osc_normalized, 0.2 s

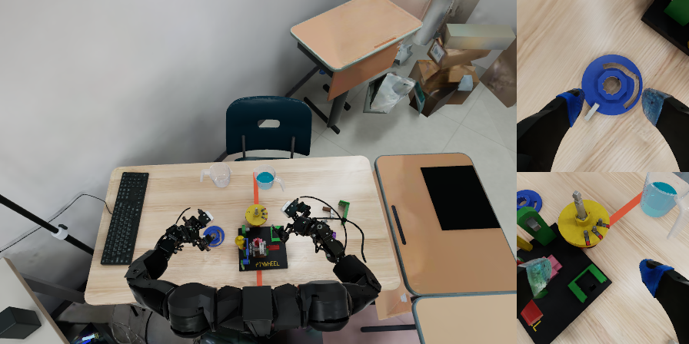R 344 -90 146, 53 59 -61, 74 -67 0, 86. L 325 190 70, 34 -43 -83, -79 -62 0, 55. Camera -87 -10 1242, 50 0 -87, -3 -100 -2

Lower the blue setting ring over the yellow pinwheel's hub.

[-0.075, 0.035, 0.058, 0.023, -0.016, 0.009, -0.99, -0.018, 0.007, -0.076, 0.040, 0.024, 0.006, -0.21]
